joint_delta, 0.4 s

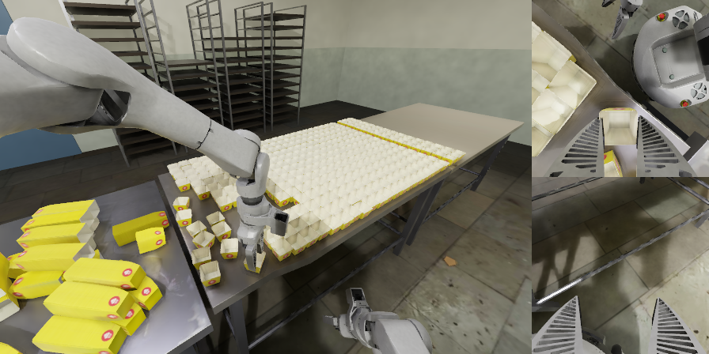R joints -68 0 1 -101 1 -55 0, 421 -235 -224, 48 0 -88, -2 -100 -1, 119. L joints -61 17 134 -99 -54 37 -40, 474 67 52, 0 0 -100, -95 30 0, 56. Base. Camera 42 27 631, 84 1 -54, 0 -100 -2

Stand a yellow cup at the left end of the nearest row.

L480505497489498503489499 B500500500
